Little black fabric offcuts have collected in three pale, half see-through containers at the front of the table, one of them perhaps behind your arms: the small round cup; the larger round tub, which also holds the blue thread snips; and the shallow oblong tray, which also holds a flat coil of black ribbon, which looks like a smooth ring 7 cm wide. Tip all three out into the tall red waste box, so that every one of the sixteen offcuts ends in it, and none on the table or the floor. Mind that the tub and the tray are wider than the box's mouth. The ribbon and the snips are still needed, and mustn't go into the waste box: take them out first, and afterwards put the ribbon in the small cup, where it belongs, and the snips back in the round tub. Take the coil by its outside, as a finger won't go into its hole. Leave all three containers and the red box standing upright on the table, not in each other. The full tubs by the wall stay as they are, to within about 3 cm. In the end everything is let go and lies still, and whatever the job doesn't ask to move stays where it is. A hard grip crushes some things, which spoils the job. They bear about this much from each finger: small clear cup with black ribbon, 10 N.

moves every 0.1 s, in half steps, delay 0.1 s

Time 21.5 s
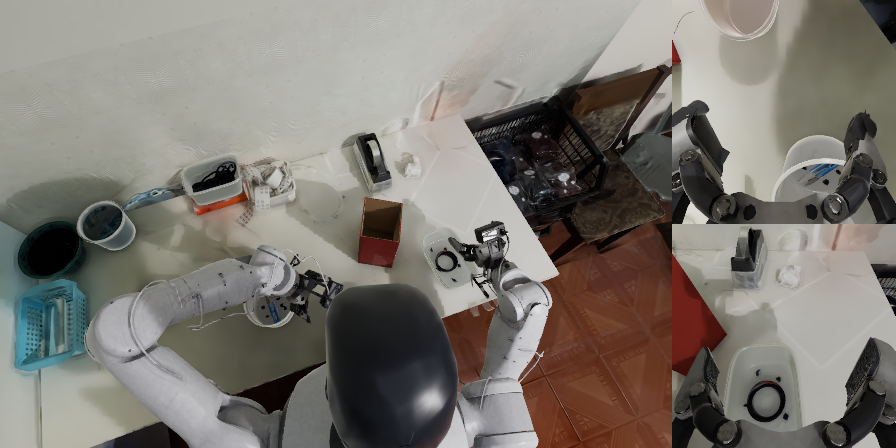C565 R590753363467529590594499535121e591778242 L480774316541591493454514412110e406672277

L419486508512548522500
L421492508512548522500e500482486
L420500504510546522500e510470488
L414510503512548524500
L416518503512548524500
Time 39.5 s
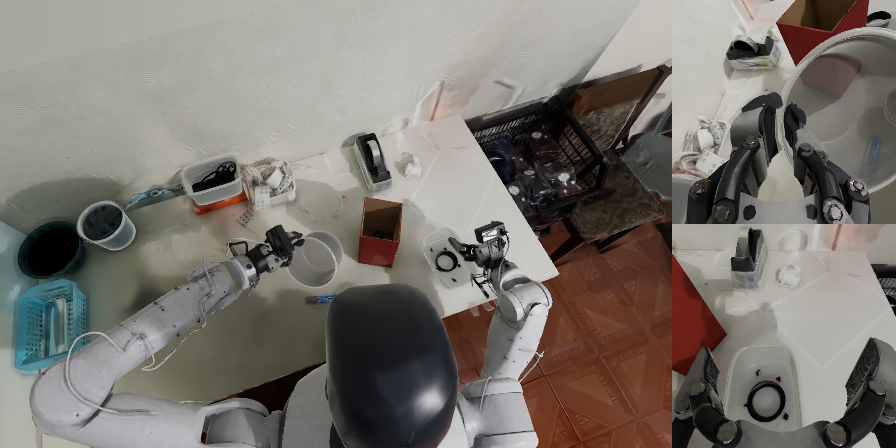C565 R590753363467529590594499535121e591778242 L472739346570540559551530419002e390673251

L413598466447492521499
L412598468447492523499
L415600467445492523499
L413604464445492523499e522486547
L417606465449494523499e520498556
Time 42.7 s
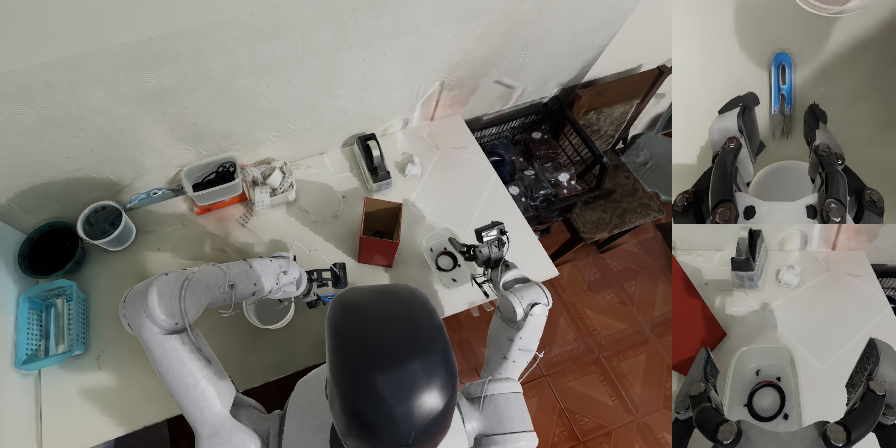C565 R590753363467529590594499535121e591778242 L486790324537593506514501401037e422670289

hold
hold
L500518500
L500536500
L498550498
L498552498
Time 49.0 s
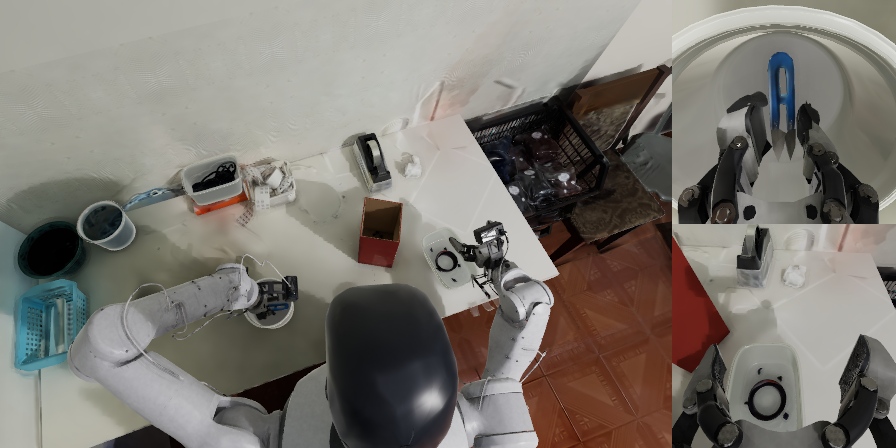C565 R589753362460530587590496543089e596776243 L448797317524597504514501401034e400673272

R502516480496458477491 L500472500
R504516478497454473500 L500434500
R505518481497454469500 L500402500
R503520482498456467500e604430508 L481394515505494495500
R499522484498456467500e618402501 L459402525506488491500
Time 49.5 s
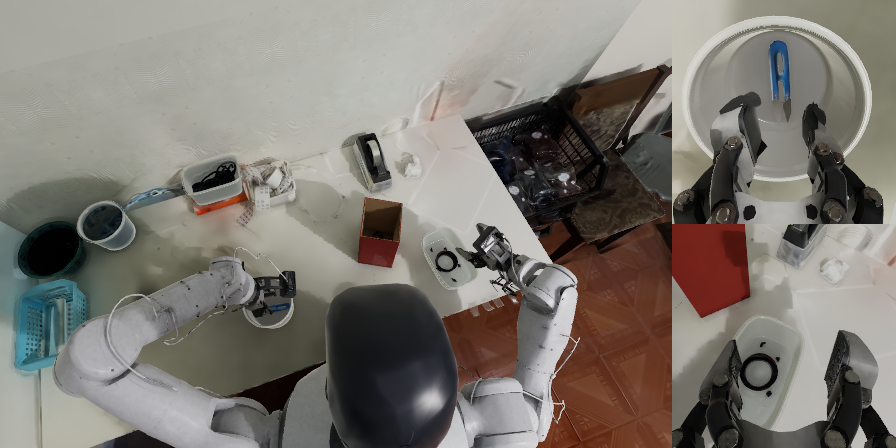C565 R588756357437543565562477575081e618763245 L446780317525597504515500401035e397669263

R497528483496460465500 L424414537506480487500
R501532484493464462500 L402422550509474481500e454530419
R499538484491466458500e593326523 L393428552510470479500e458538430
R499542486490466456500 L393428552508470477500
R496542487487470457500 L411440543507476483500
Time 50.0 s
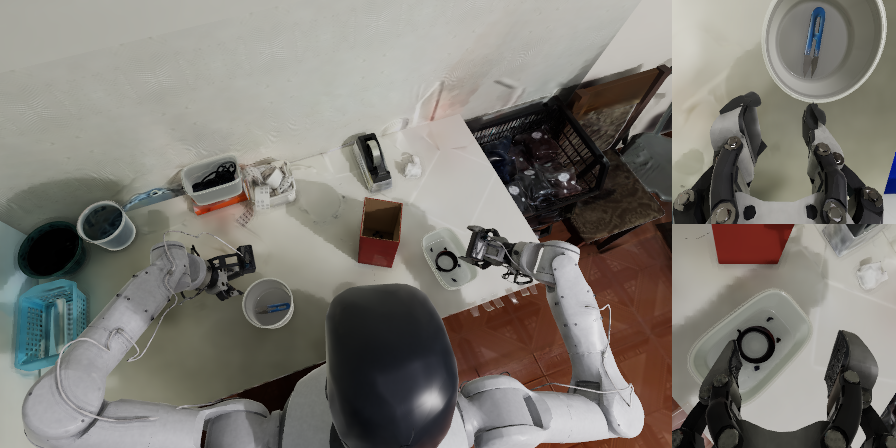C565 R586762353437566541524466591081e640726250 L425761326538591514534500406035e390671247

R499534492489472457500 L431454534506482487500
R503530496489476459500e479278582 L467474516503490492500
R501540492483476456500e454328587 L483492505
R501548492480478454500
R494542499480478452500 Le509486506
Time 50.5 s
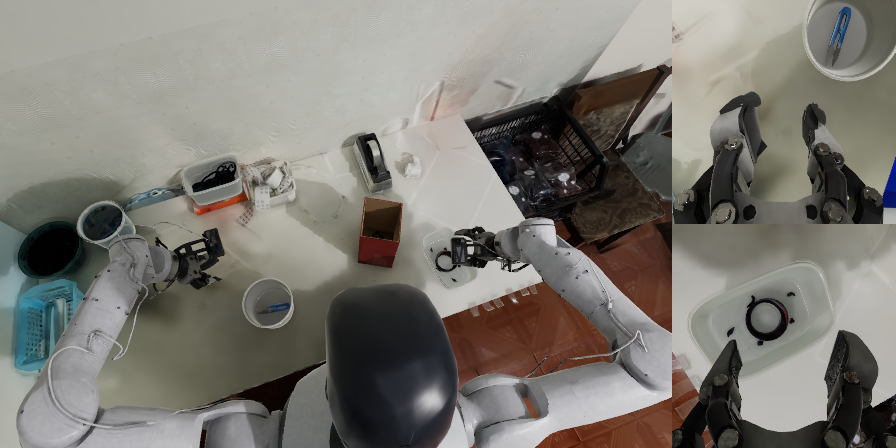C565 R585770353459589521493474596081e636687269 L416755331542588520542501409035e389671244

R494542501476478451500e398414608 Le509484508
R493542503474478453500e381430609
R495536503478482462500
R495528503483486471500
R500516502491492484500e447486535
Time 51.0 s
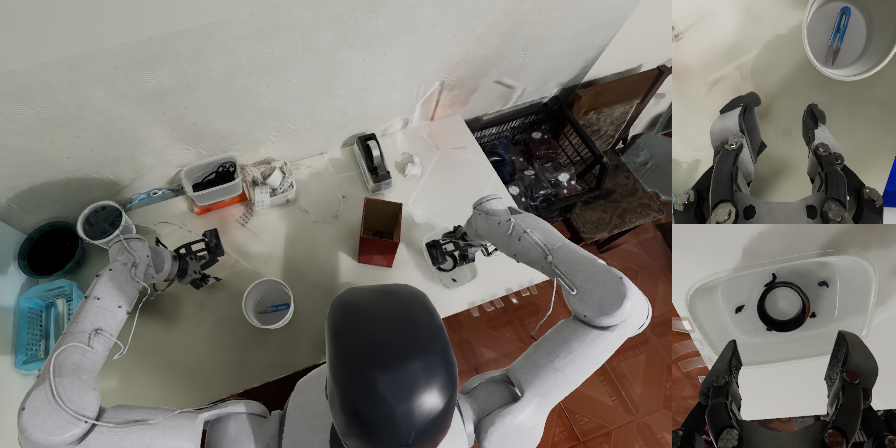C565 R584779353492600498472499596081e615672290 L416755330542589520542501409035e390670244

R498506502e473490514
R506502501
hold
hold
hold
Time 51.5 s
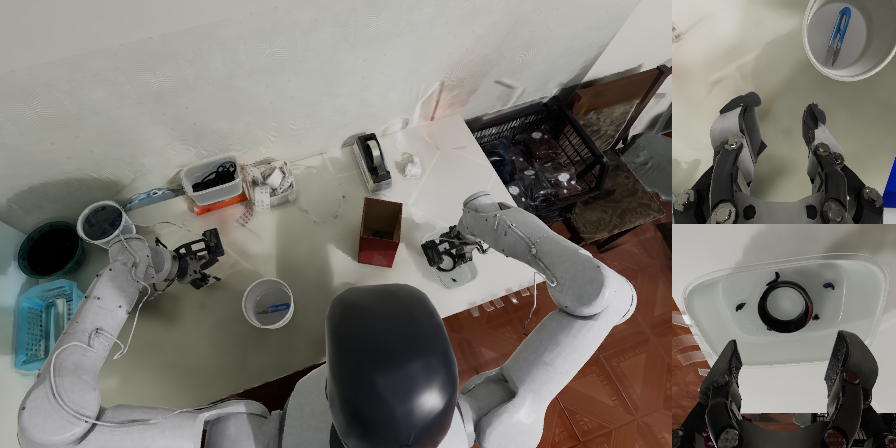C565 R584780353494600497471501596081e610672294 L416755331542588520542501409035e390669245

hold
R500522500
R500544500
R500572498
R498584500e477534537
R497564495e472520530
R501538494
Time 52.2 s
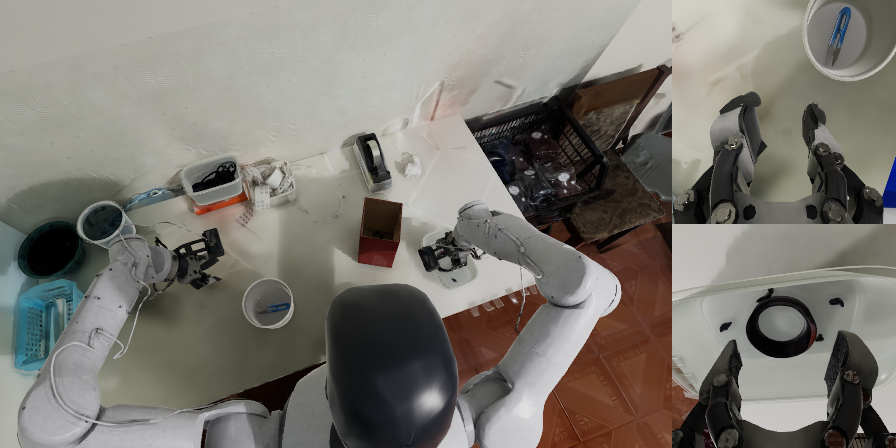C565 R583795353494600497471501596081e608677299 L416755331542588520542501409035e390669245

R500516500
R500506500
hold
hold
hold
R498500500502502500472
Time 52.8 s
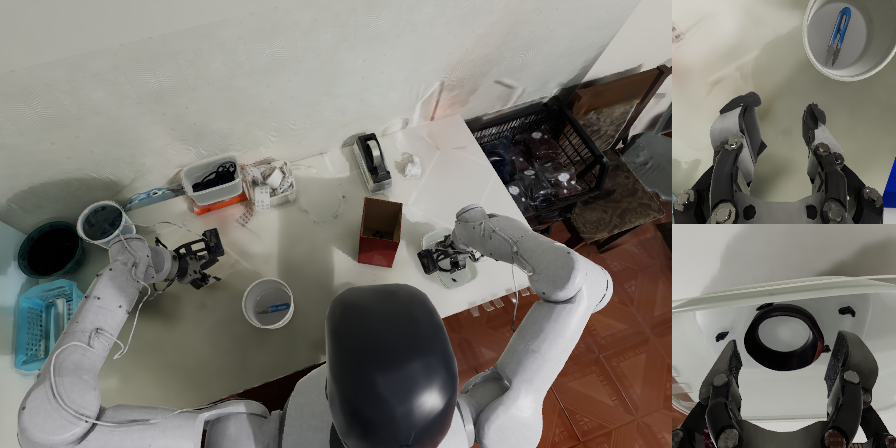C565 R584797353494600497471501596081e606678300 L416755331542588520542501409035e390669245

R498500500502502500472
R500500498500500500482
R500500500500500500494
R500500500500500500494
R500500500500500500494
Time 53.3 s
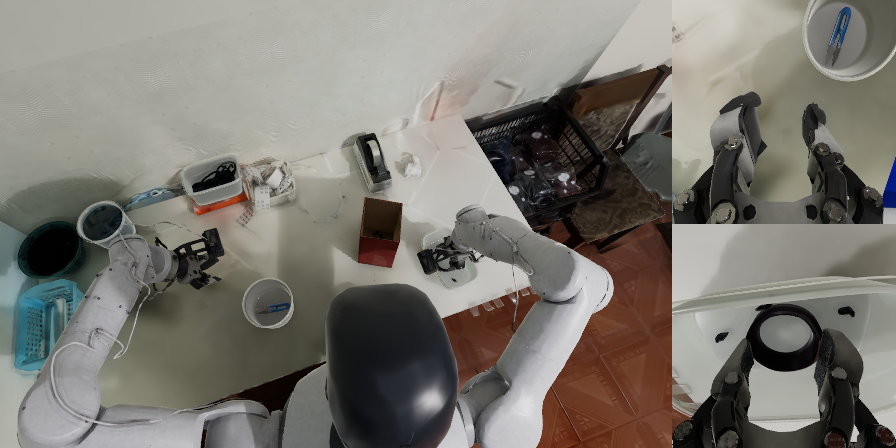C565 R584797353494600498471500596059e606676299 L416755331542588520542501409035e390669245

R498466500500500500504
R498434500
R499414506
R499414504
R499448504e485464481
R500482502e485480495
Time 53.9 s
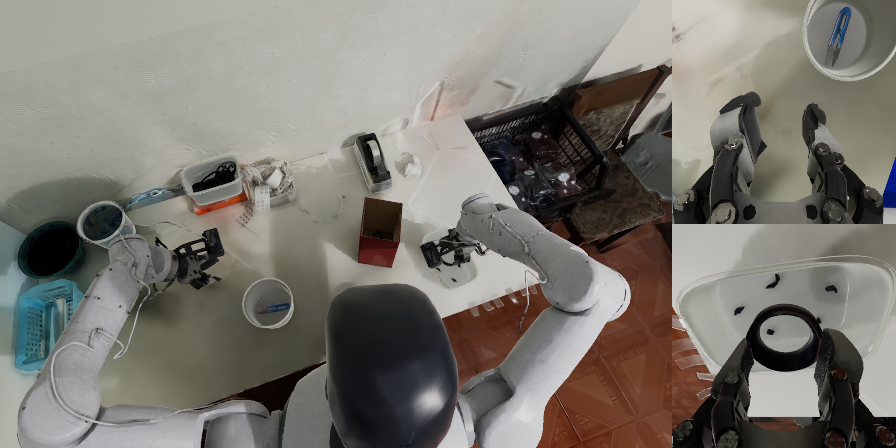C565 R583780354493600498471500596059e607669294 L416755331542588520542501409035e390669245

hold
hold
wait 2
R481496480
R465494459500496500500
R441492431500492500500
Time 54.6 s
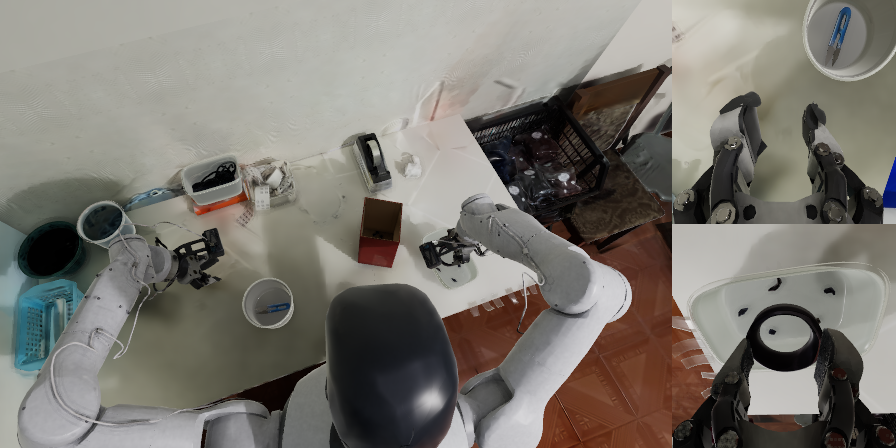C565 R580779350494600498470500595059e603665292 L416755331542588520542501409035e390669245

R424490411500492500500
R411488405498494500500e452448473
R406488410498494498500e445454480
R398494423500496498500
R390498432
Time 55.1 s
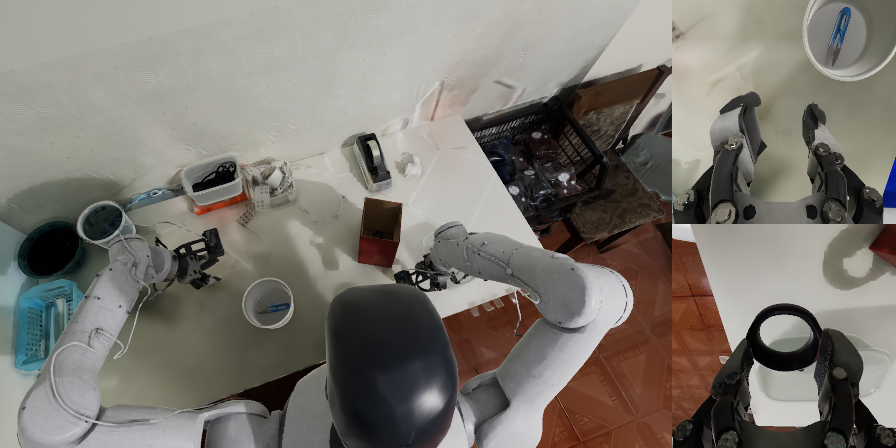C565 R557778328493600497468500595059e592655288 L416755331542588520542501409035e390669245

R385502447500504498500
R379504458500508498500
R375508472500510498500e424512525
R371510483500512498500e427524532
R392510489498510502500
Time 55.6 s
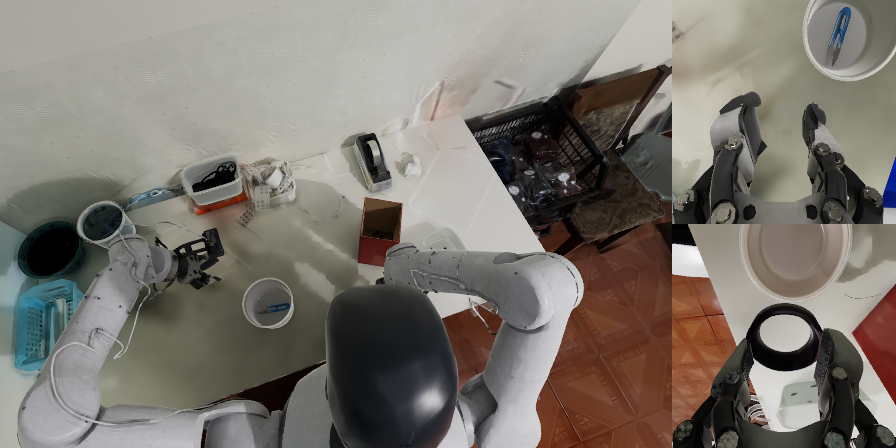C565 R527779320494600499479500598059e575654290 L416755331542588520542501409035e390669245

R418508494500506502500
R459504501
R486502500
hold
hold
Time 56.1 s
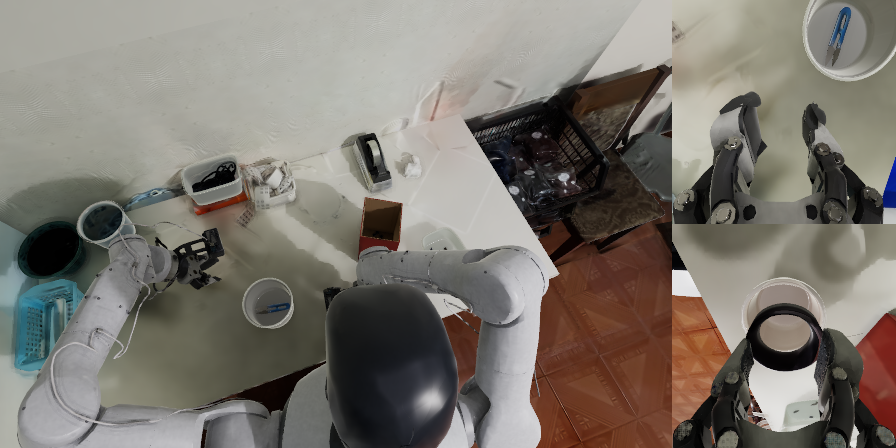C565 R517780319493600499481500598059e566657294 L416755331542588520542501409035e390669245

R498508500
R498516500
R498528498
R500536498
R500534498
R500526498
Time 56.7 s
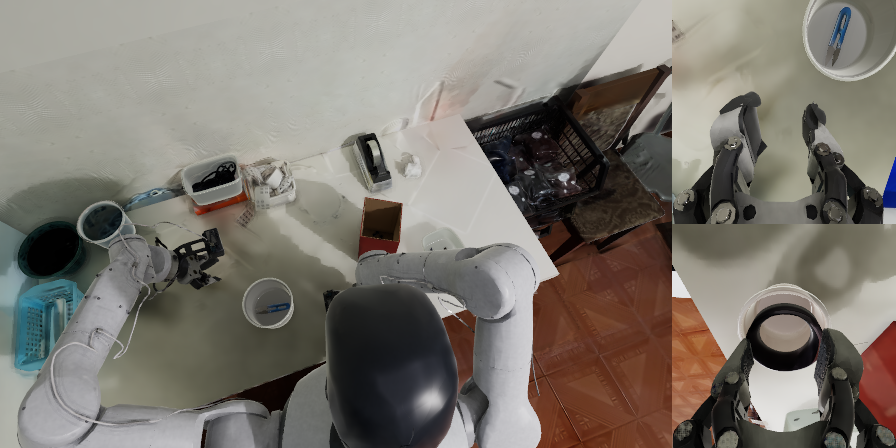C565 R517786318493600499481500598059e565659296 L416755331542588520542501409035e390669245

R500514500
R500504500
hold
hold
R500500502500500498514
